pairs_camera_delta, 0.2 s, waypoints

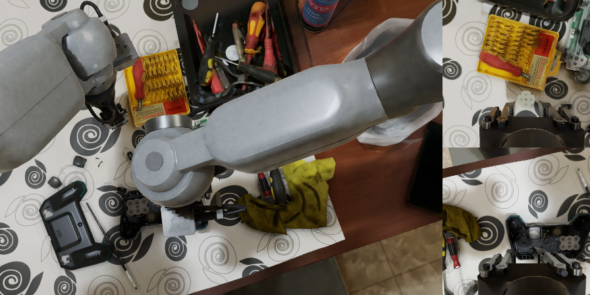R -61 84 951, 0 20 98, -99 14 -3, 30. L -190 -61 992, 1 20 98, 49 85 -18, 41. Camera 999, 0 -20 -98

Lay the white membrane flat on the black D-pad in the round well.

R: position x=+0 y=-4 z=-16 rotation rx=+0.5 ry=-0.2 rz=-0.5 grip=+12 | L: position x=+0 y=+0 z=+0 grip=-1
